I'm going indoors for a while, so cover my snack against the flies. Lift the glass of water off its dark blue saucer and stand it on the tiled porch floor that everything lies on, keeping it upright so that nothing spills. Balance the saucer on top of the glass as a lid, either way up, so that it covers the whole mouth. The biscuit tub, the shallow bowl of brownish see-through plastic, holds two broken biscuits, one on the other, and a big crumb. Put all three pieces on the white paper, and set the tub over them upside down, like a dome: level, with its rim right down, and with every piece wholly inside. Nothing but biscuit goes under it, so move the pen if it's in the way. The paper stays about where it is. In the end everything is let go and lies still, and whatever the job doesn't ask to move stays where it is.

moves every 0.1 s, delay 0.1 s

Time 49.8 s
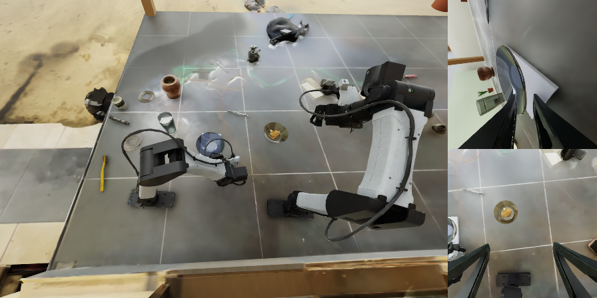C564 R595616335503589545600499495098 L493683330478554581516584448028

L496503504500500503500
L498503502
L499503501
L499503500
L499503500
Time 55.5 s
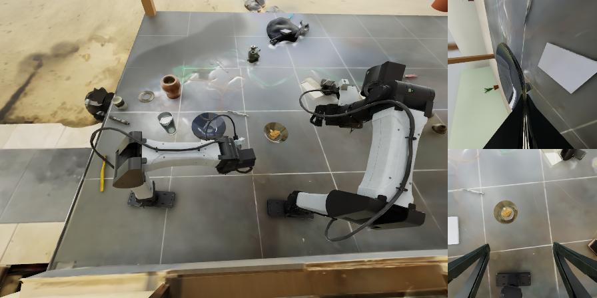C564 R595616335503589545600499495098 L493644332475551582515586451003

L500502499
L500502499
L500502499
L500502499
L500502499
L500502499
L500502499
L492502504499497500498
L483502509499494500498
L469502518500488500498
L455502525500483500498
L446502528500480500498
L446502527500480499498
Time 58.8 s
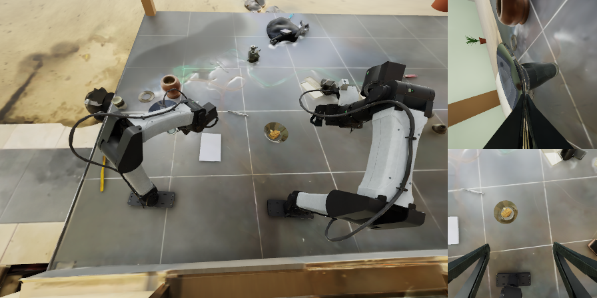C564 R595616335503589545600499495098 L447650361433551554544586473003

L492513498495498503498
L492513498495498503498
L493511499496499502498
L496507499497499501498
L498503499
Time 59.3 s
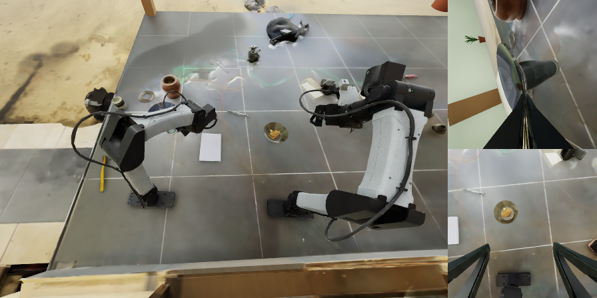C564 R595616335503589545600499495098 L445653361431551551542586471003

hold
hold
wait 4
R497509504499505501460 L501501500500500500526
R493518509497510502460 L501501500500500500526
R485539517493522505464 L507497496500500500516
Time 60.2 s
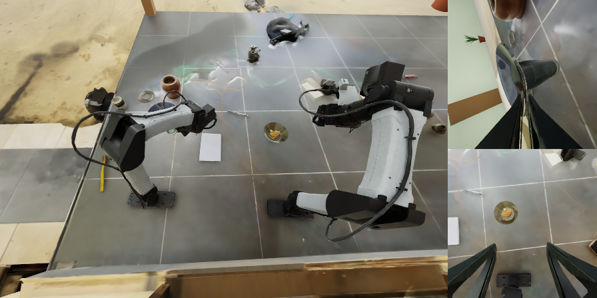C564 R594617336503589545600500494069 L445653361431551551542586471019

R481555523490533507483 L513492491
R479569528487543508492 L522485488502500498500
R480575529485550508500 L532480488505500495500
R480575529486553508500 L528479488506500487500
R480574529487555507500 L518481488506500481500
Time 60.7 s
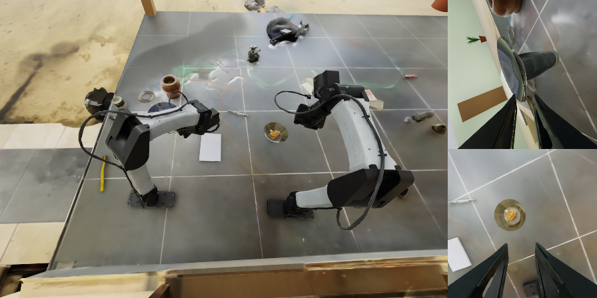C564 R583640348508595529591505460042 L448650356428550548537586466028

R481568526489552506500 L504475484503501473500
R482562525490548505500 L496465479501502466500
R485546524494541504500 L486463473497505462500
R486533525498535503500 L480468471493507460500
R488519521501526502500 L478476471490509459540
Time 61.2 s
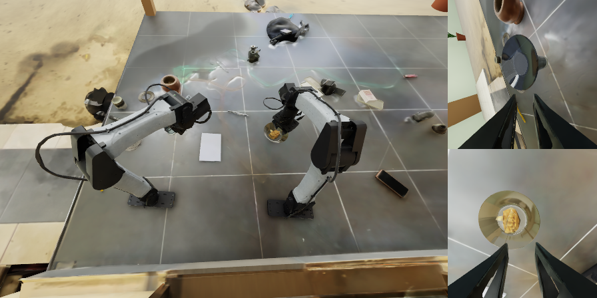C564 R575668357510599504556497417042 L446637350450570551567568472028

R490512517501519502500 L480481471490512458540
R493505512502512501500 L484488474491514459540
R495502509502507501500 L490491476492517461531
R496499507502504500500 L500493481495518466520
R496499507502502500500 L507492485497519470505
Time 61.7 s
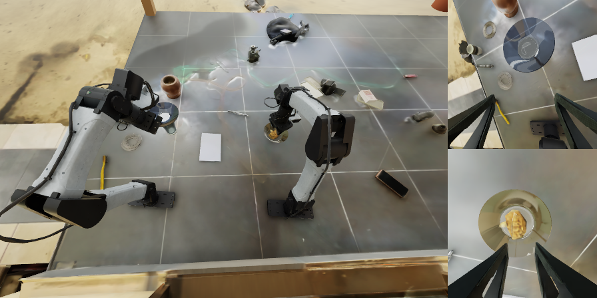C564 R573673361509600501539497408042 L428629342489589543592526470095

R496499507 L513489490501517476500
R496499507 L514485495504515481500
R497500505 L516484499506512487500
R499500503 L515484501506509491500
L513486502506507494500
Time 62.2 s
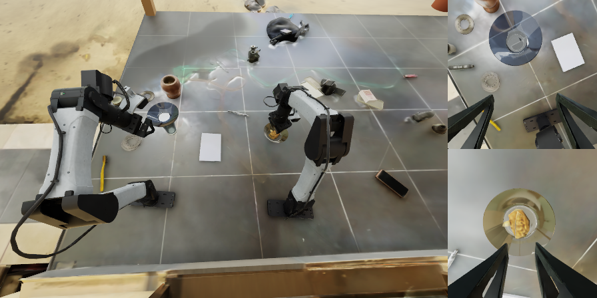C564 R572672362509600502538499408042 L426629338513592538592503462097

L510487502506505496500
L509487502505504496500
L508487502505504497500
L507489501504503497500
L505493500503502498500
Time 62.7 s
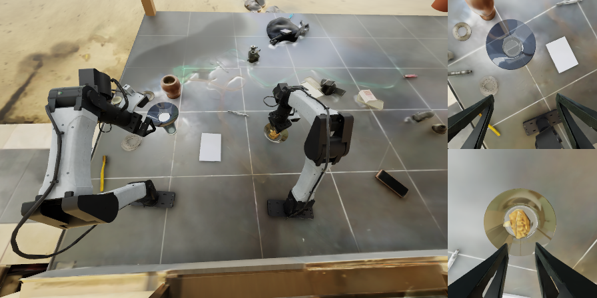C564 R572672362509600502538499407042 L428627338518590540590501457097

L503496499
L501497499
L500498499
hold
hold
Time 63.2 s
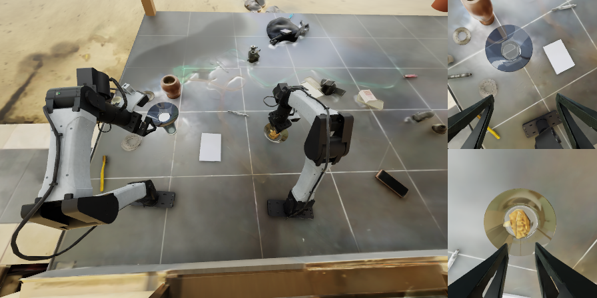C564 R572672362509600502538499407042 L429626338520589541590500456097

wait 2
R505509502498500504500
R509518504497499507500
R509527503496498509500
R510531500496498509500
R505527496496497507500
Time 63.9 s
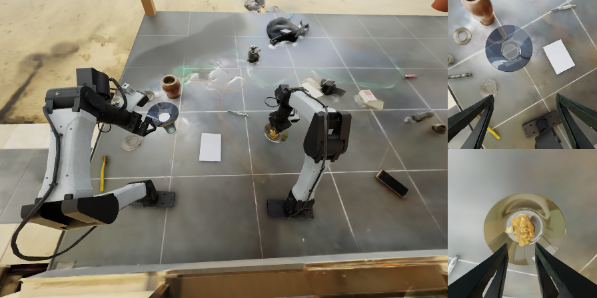C564 R574677366505600503538500407042 L429625338520589541590500456097

R501526489495497505500
R500520486494498504500
R501514486495499503500
R501510487495499503500
R502509488496499502500
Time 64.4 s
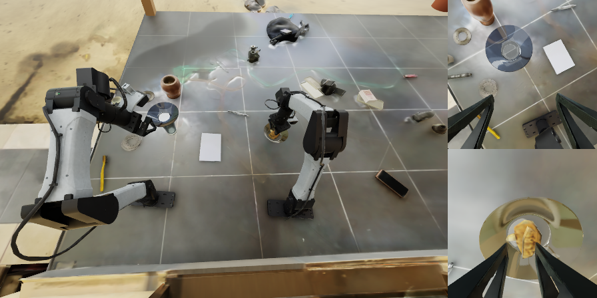C564 R574682367502600502539501408042 L429625338520589541590500456097

R502508488496499502500
R502508488496499502500
R502506491497500502500
R502503495
R501501497
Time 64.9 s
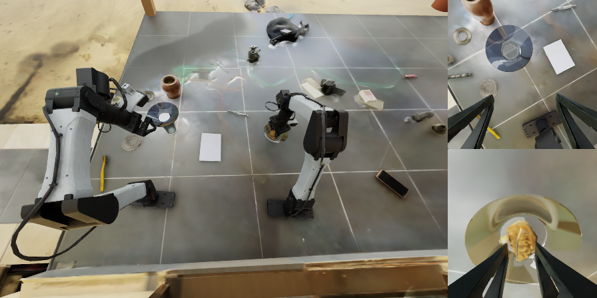C564 R574684364500600499540499408042 L429625338520589541590500456097

R500499499
hold
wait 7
R500498501500500500495
R500499501500500500495
R500499501500500500493
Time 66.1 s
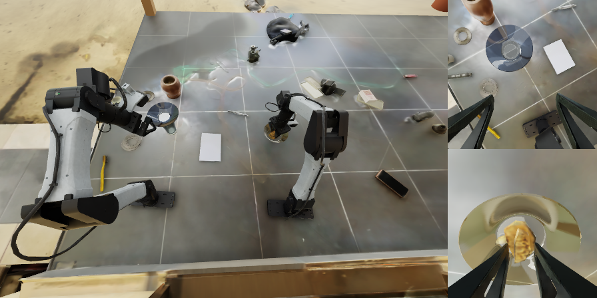C564 R574685363500600498540499408039 L429625338520589541590500456097

R500499501501500500493
R500499501501500500493
R500499501500500500493
R500499501500500500493
R500499501500500500493
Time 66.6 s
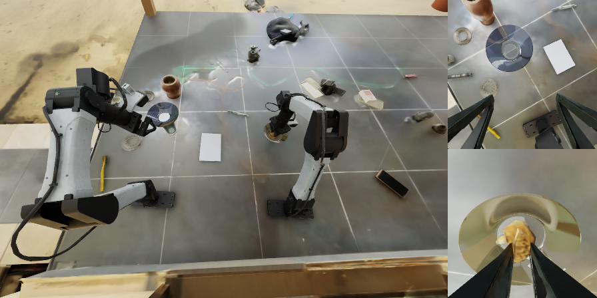C564 R574685363500600498540499408026 L429625338520589541590500456097

R500499502501500500493
R500499501501500500493
R500499501500500500495
R500499501500500500506
hold
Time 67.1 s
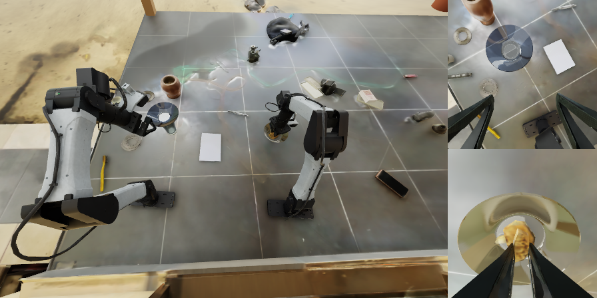C564 R574685363500600498540499408024 L429625338520589541590500456097

R500499502
hold
hold
R500499502
R500499502
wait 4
R500494504502500500500
R500488509505500500500
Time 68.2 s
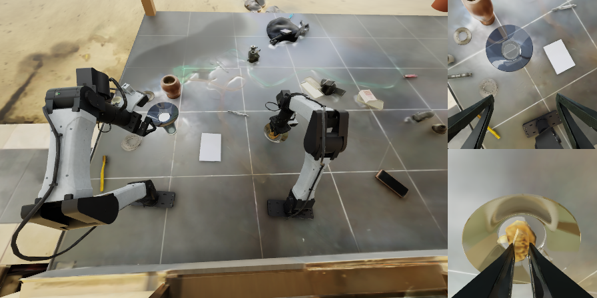C564 R574684364500600499540500408024 L429625338520589541590500456097

R500476507504500500500
R500465503
R489462499503497500500
R478464498505493500500
R458476492505487500500
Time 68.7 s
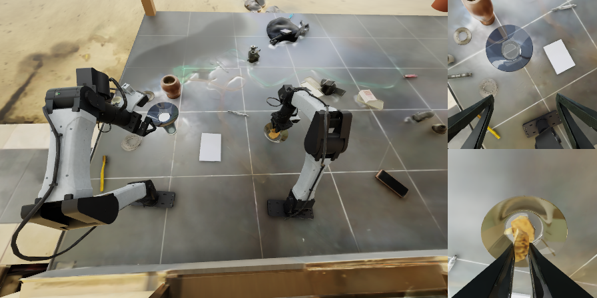C564 R574677365499600500540500408024 L429625338520589541590500456097

R440486488504482500500
R427494483502478500500
R424499478501476500500
R423501477500476500500
R423502477501476500500
